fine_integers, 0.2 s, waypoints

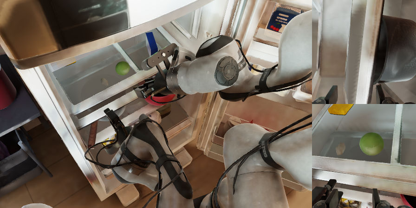R 427 -139 58, 58 42 -70, 45 -88 -16, 51. L 452 -13 -102, 94 24 -26, -22 -16 -96, 56. Camera -104 8 808, 51 -18 -84, -34 -94 0
42732,-13917,5838,-25733,-5257,-10111,5099,45197,-1335,-10224,-15988,11156,-9761,5610

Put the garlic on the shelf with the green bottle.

42808,-13939,5897,-25714,-5244,-10120,5026,43526,-2226,-10826,-15818,11549,-9708,5567
